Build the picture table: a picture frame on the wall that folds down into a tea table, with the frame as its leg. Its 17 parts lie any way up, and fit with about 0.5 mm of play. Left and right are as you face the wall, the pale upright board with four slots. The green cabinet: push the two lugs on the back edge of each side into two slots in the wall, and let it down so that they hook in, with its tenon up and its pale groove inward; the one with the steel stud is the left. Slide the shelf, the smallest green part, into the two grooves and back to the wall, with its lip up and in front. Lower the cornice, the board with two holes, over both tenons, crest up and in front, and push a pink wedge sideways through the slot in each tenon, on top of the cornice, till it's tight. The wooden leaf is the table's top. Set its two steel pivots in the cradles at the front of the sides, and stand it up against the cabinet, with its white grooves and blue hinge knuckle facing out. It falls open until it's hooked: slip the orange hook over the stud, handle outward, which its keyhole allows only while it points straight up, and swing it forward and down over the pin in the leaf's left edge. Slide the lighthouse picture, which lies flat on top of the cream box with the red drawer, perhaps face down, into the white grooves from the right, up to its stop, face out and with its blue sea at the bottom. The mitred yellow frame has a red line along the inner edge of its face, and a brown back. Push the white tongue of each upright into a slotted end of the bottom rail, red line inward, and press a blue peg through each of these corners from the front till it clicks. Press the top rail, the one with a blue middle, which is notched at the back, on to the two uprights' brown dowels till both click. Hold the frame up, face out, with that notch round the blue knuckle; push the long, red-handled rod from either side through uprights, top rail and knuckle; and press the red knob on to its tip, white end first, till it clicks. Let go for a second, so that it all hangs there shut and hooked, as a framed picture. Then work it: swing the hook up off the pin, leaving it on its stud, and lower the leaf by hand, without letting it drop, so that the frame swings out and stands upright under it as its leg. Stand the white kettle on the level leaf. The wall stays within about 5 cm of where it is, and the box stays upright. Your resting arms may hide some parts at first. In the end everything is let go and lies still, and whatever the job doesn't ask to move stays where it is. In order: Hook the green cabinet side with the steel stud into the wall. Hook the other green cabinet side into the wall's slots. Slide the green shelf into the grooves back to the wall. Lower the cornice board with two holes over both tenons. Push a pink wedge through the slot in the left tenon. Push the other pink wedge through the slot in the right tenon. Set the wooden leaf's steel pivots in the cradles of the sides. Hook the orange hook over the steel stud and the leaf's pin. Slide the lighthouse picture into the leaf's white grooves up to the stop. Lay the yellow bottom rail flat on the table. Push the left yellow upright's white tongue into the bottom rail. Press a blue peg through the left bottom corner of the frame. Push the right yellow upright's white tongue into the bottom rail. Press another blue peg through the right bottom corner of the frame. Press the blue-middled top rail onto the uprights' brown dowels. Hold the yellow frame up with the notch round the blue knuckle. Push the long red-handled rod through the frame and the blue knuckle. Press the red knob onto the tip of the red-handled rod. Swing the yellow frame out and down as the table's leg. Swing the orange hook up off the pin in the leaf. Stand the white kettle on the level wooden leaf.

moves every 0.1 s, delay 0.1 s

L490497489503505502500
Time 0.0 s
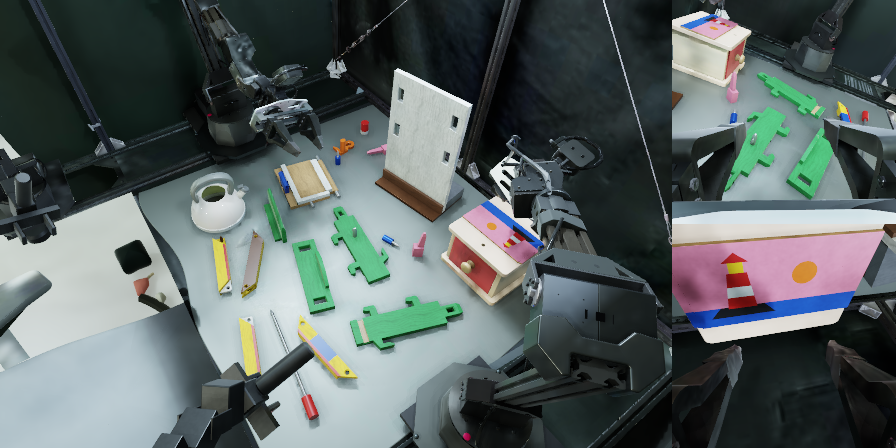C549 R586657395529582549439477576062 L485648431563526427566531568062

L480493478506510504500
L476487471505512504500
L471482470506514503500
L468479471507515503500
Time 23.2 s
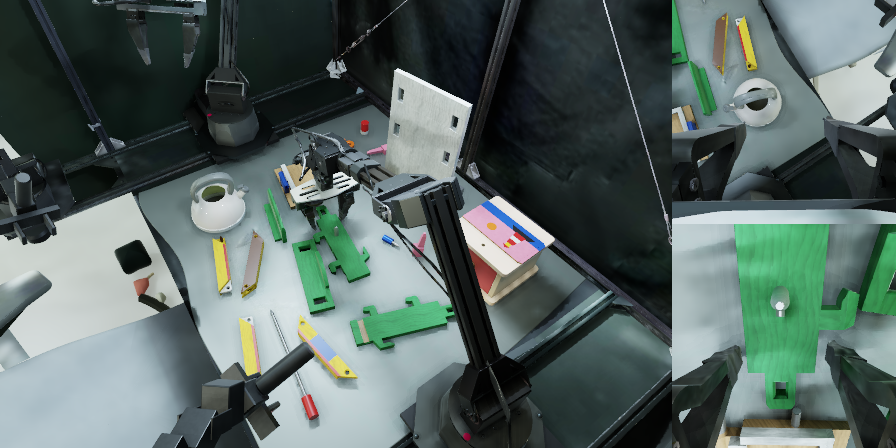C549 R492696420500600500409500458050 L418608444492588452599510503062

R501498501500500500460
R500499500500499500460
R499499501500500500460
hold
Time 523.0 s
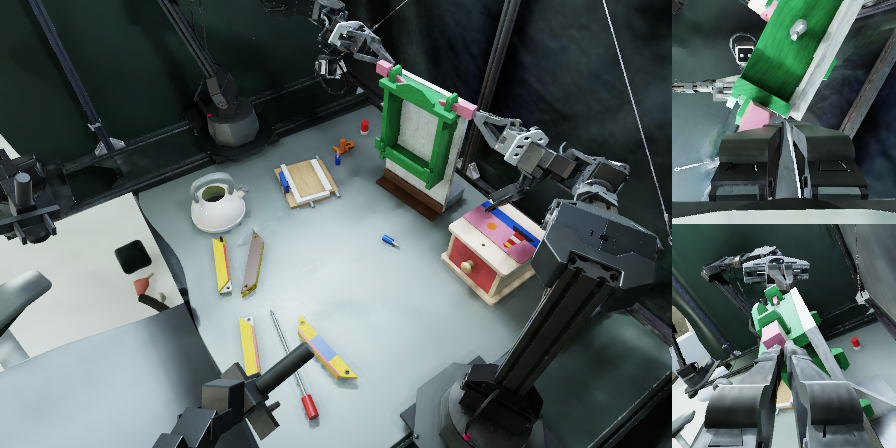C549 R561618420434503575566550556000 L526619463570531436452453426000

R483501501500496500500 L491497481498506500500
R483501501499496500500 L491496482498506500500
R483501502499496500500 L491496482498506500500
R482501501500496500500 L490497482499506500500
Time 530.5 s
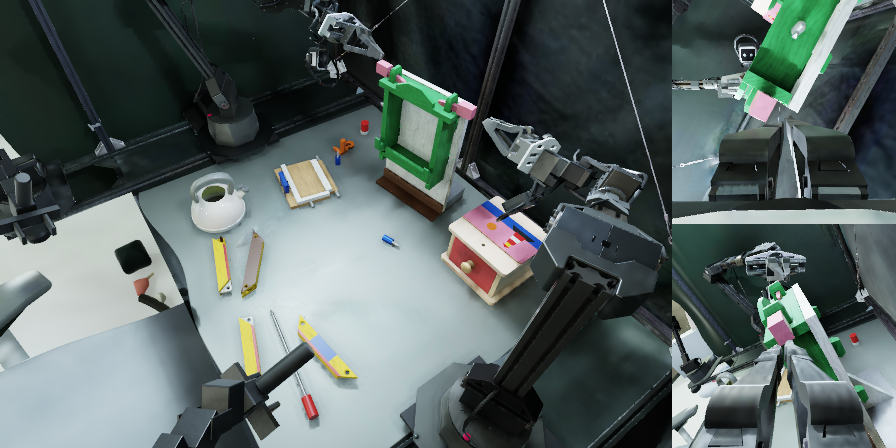C549 R565618415433503574565549557000 L521616468570530435452453426000

R502500499 L497499503
R502501500
R503500500
R503501500
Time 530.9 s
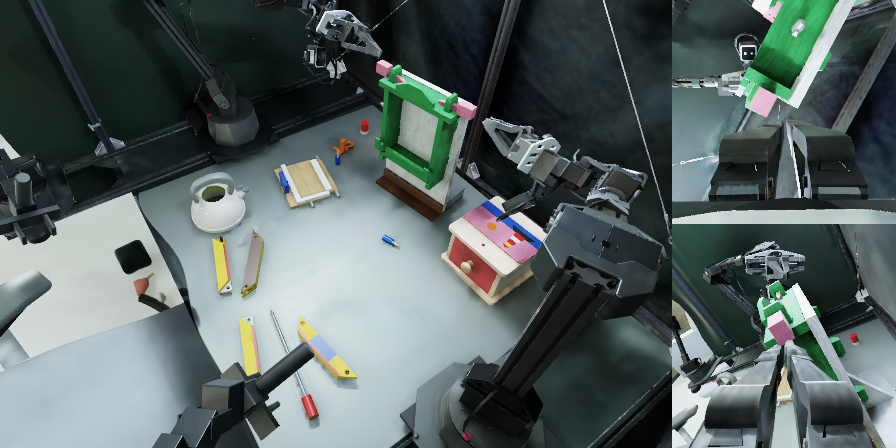C549 R565618415433503574566549557000 L520616469570530435452453426000

R502500500
R502500500
R503501500
R503500499
R502500500
R502500500
R503500500
R503501500
R502501500
R503500500
R503500500
R502500500
R503501500
R503501500
R503500498
R505500496
R504499494
R503500496
R502500498
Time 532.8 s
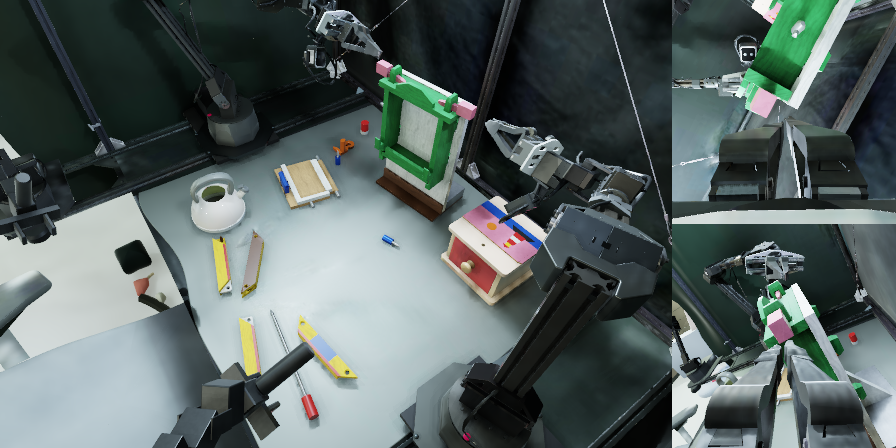C549 R566618414433503575566549557000 L520616469570530435452453426000

hold
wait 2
R491500493500495493500
R479500486500490486500
R475499482500488481500
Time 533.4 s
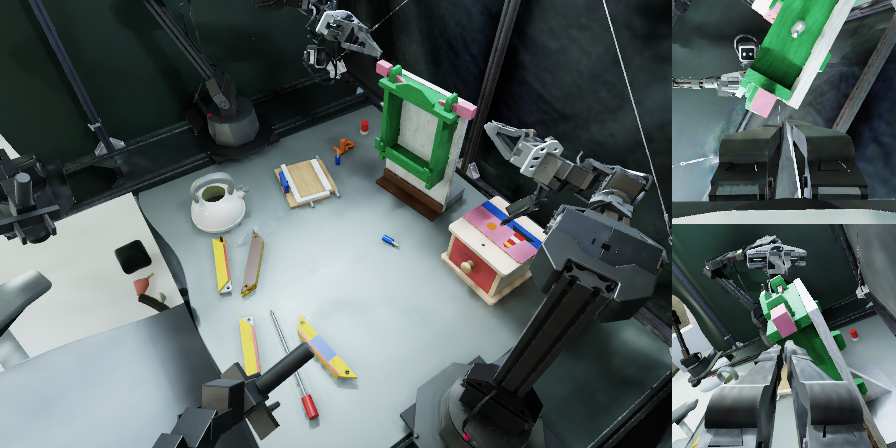C549 R563619411430508571566546559000 L520616469570530435452453426000

R473498482500487479500
R476499481500487478500
R478500481500487478500
R482501481500488478500
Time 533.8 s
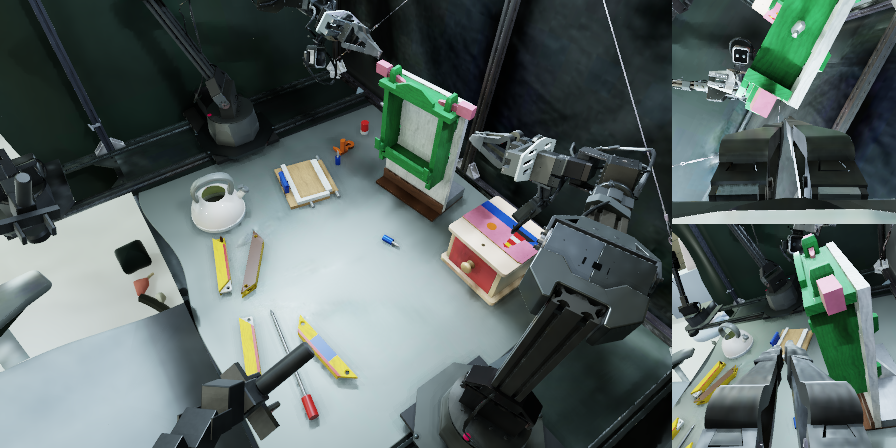C549 R555620404425527560566531568000 L520616469570530435452453426000

R485502480500488477500
R489502480500489477500
R492502480500489477500
R496502481500491477500
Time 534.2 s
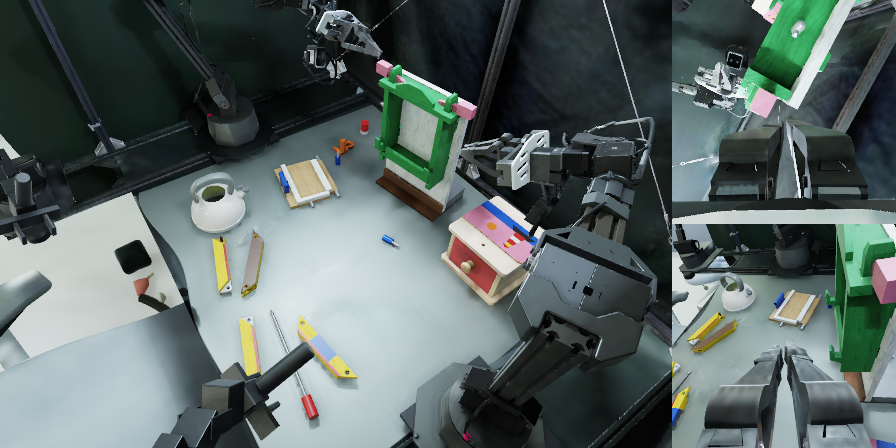C549 R551622396428547550563515577000 L520616469570530435452453426000

R498501481500491476500
R502501481500492476500
R505500482500493476500
R509498482500493476500
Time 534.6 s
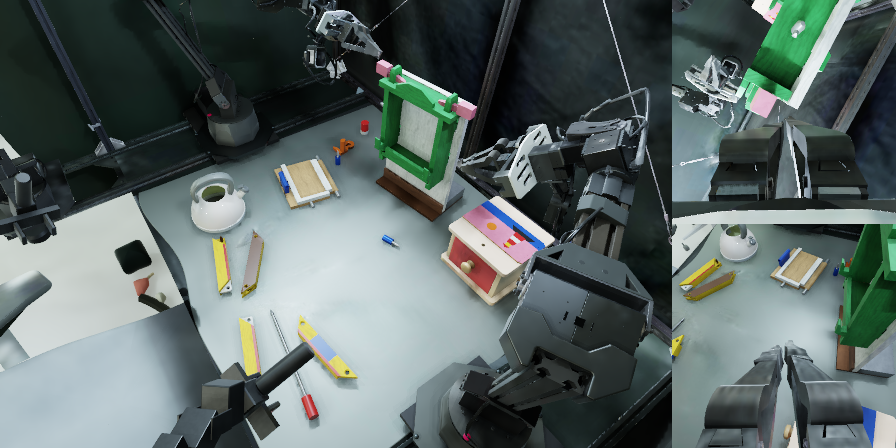C549 R551623388439567543557499582000 L520616469570530435452453426000

R512497483501494475500
R515495482501495475500
R517494483501496475500
R520491483501496475500
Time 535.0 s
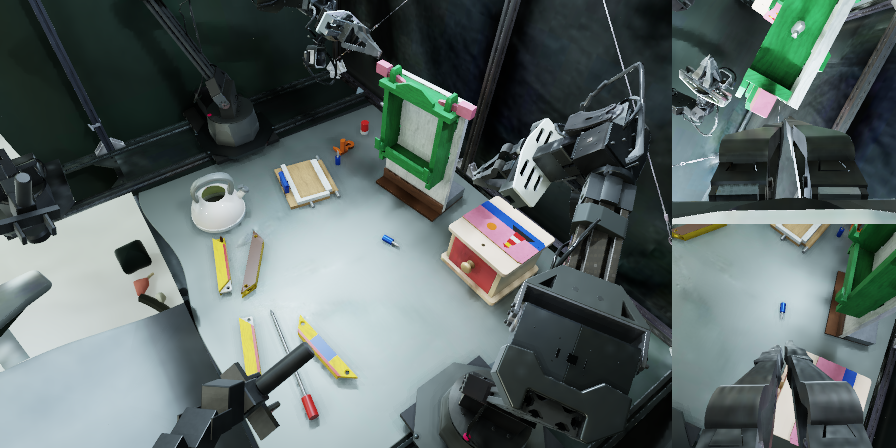C549 R556622380458582540550484585000 L520616469570530435452453426000

R521489483501497475500
R525487483501498475500
R526484483501499475500
R528480482502500474500
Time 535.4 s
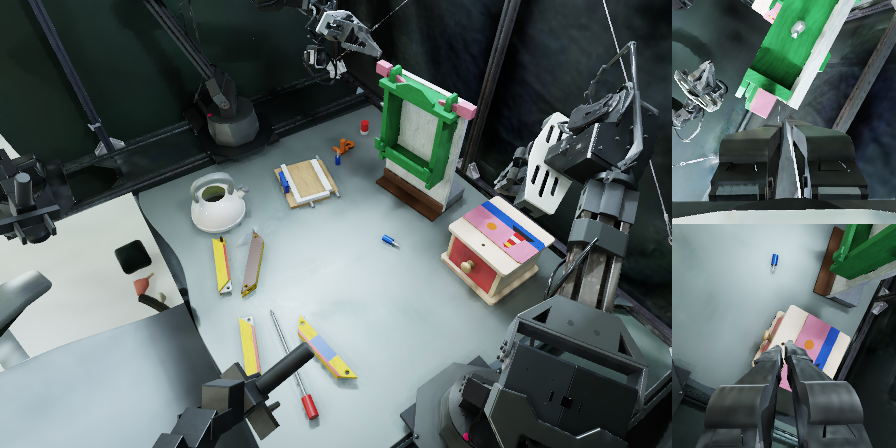C549 R563619372483590540543471585000 L520616469570530435452453426000

R529478482502500474500
R530475481502501475500
R532473480502503475500
R522481489502502483500
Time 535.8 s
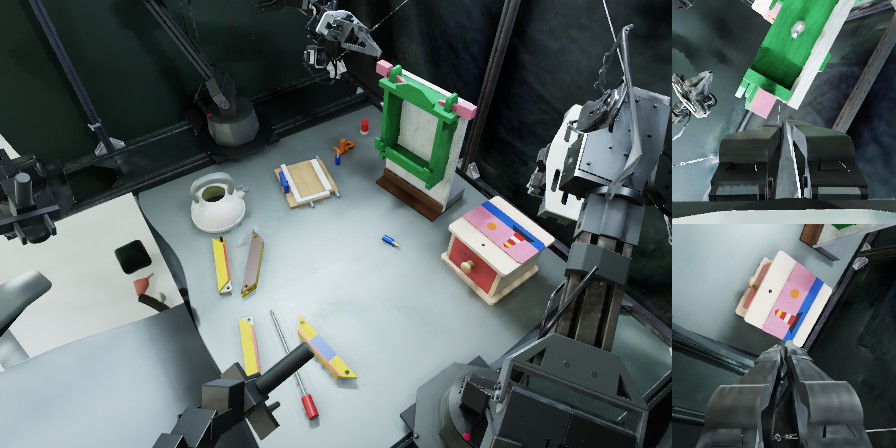C549 R572611364510590542535457583000 L520616469570530435452453426000

R512490498501500491500
R505496504500499496500
R503497506500498497500
R503497506
